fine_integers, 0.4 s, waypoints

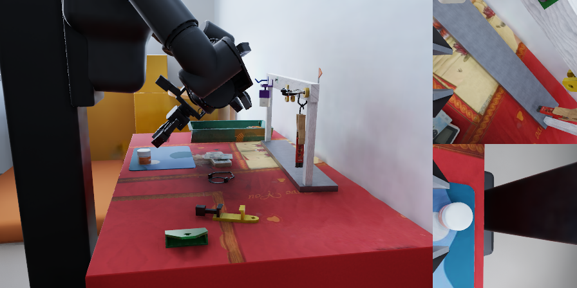R 53 25 76, -70 1 -71, 0 100 1, 65. L 336 76 170, 42 -40 -81, -75 -66 -7, 41. Camera 73 -1070 334, 15 96 -24, 99 -15 0
5294,2497,7600,23,-23601,-86,6536,33626,7630,17028,25519,-11927,8599,4107

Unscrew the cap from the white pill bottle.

2039,2363,4473,182,-23589,97,6646,33629,7643,17023,25517,-11927,8602,4102
